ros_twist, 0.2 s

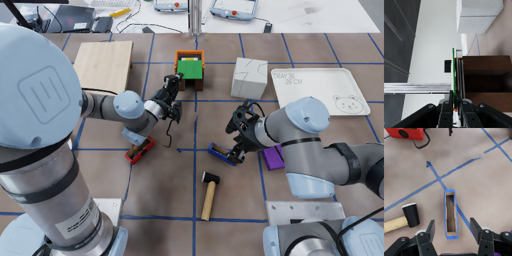R 279 -125 108, 18 32 -93, 87 -49 0, 60. L 569 62 136, 88 -47 0, 0 0 -100, 3. Camera 4 -2 725, 49 2 -87, 2 -100 -1

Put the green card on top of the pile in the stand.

right_twist: {linear: {x: 0.000, y: 0.000, z: 0.000}, angular: {x: 0.00, y: 0.00, z: 0.00}}
right_gripper: {position: 0.060}
left_twist: {linear: {x: 0.019, y: 0.002, z: -0.007}, angular: {x: 0.00, y: 0.00, z: 0.00}}
left_gripper: {position: 0.000}
